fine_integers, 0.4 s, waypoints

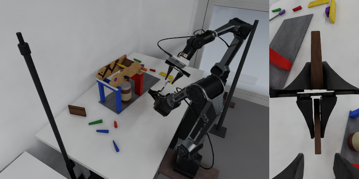R 209 -10 187, 28 56 -78, 90 13 42, 33. L 233 50 117, 37 -81 -45, -89 -17 -43, 10. Camera -27 787 775, 38 -68 -63, -87 -49 0
20949,-1030,18739,-17355,-22589,-9874,3307,23334,4961,11687,16514,-17806,14220,967

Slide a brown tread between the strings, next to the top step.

22789,2822,13692,-17106,-22886,-9922,3176,23336,4960,11689,16526,-17786,14221,0
